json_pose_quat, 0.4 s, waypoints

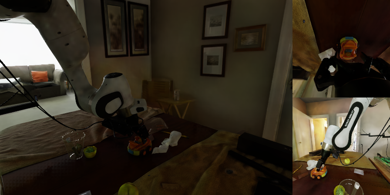R 654 131 66, 36 5 -93, -15 99 -1, 89. Camera 202 -444 480, 64 72 -27, 75 -66 1
{"arm": {"position": [0.654, 0.131, 0.066], "rotation": [0.184, -0.074, 0.980, 0.009], "gripper": 0.089}}

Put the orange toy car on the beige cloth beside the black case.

{"arm": {"position": [0.661, 0.133, 0.039], "rotation": [0.188, -0.073, 0.979, 0.016]}}
